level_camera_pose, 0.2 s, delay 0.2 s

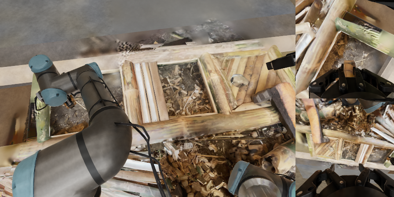R 400 449 377, -16 88 45, -94 1 -34, 88. L -391 851 446, 0 100 0, -63 0 78, 33. Camera 1041, 0 87 49, 100 0 0
R600612344484588545406501466088 L402713362500600500437500578033

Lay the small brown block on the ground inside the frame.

L385737350500600500434500575000
